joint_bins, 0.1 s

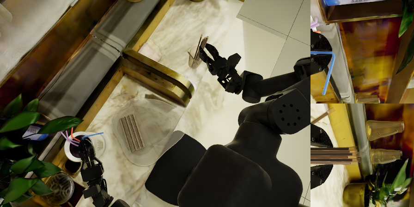R joints -104 -123 168 -112 -52 -55 -43, 258 -578 162, 84 -53 -12, -54 -84 -7, 33. L joints 7 21 -10 -100 16 -16 -27, 496 111 187, 75 -64 14, -63 -77 -11, 5. Camera 211 0 950, 14 -24 -96, -87 -50 0

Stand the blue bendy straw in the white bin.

128 128 128 128 128 128 128 77 128 128 128 128 128 128 128 9
